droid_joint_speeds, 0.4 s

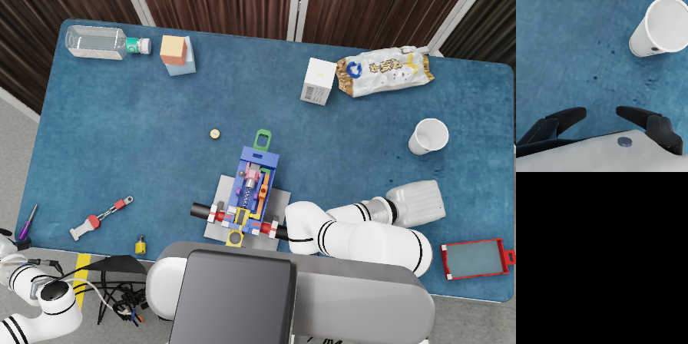R joints 91 -98 4 -76 68 99 -12, 415 -315 113, 39 -1 -92, 37 -91 17, 31, tips -10 73 129, -9 126 135, -15 88 81, -33 87 76, -52 92 73. L joints 5 -90 -37 -109 17 95 45, 211 527 32, 33 -6 -94, 19 98 0, 33, tips -7 70 138, -6 126 145, 6 89 89, 23 90 84, 42 97 82. Camera 197 -20 1105, 21 3 -98, 13 -99 0

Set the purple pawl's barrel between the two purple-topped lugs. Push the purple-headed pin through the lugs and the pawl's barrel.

[-0.11, -0.06, 0.18, -0.05, 0.28, 0.19, 0.36, 0.72, 0.000, 0.000, 0.000, 0.000, 0.000, 0.000, 0.000, 0.000, 0.000, 0.000, 0.000, 0.000, 0.000, 0.000, 0.000, 0.00, 0.00, 0.00, 0.00, 0.00, 0.00, 0.00, 0.68, 0.000, 0.000, 0.000, 0.000, 0.000, 0.000, 0.000, 0.000, 0.000, 0.000, 0.000, 0.000, 0.000, 0.000, 0.000]
